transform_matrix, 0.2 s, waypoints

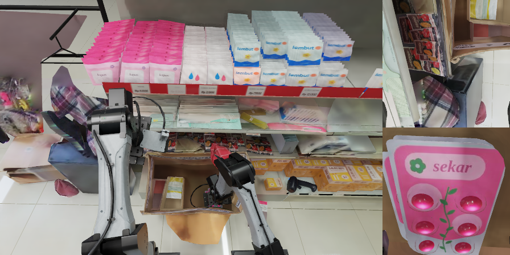R 312 -97 173, 21 -4 -98, 6 -100 5, 97. L 312 213 735, 41 -9 -91, -90 13 -42, 98. Camera -59 73 1268, 63 -3 -77, -3 -100 2
right matrix: 0.975 0.063 0.214 0.312 0.072 -0.997 -0.035 -0.097 0.211 0.050 -0.976 0.173; gripper: 0.097
left matrix: -0.156 -0.898 0.412 0.312 -0.987 0.129 -0.093 0.213 0.030 -0.421 -0.907 0.735; gripper: 0.098

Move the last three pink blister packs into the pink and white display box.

right matrix: 0.974 0.047 0.223 0.315 0.057 -0.998 -0.035 -0.093 0.221 0.047 -0.974 0.167; gripper: 0.098
